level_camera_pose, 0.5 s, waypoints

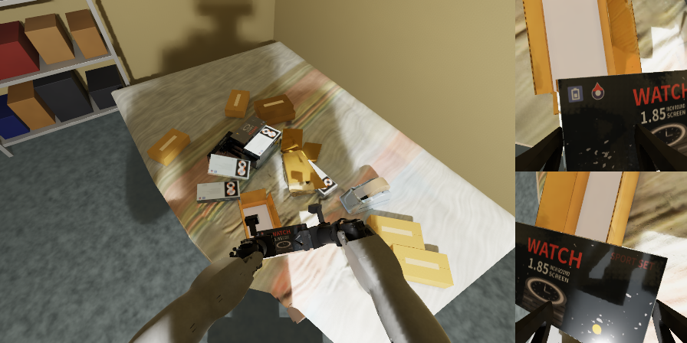R 162 857 360, -57 78 27, 79 42 44, 79. L 19 856 335, 21 83 51, 95 -29 8, 57. Base. Camera 1045, 0 80 60, 100 0 0
R540714340443578527579542544079 L505714334521583551595471508057 B500500500

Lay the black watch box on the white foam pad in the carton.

R538713340441576527578544545078 L507713334523583552595470507056 B505524472
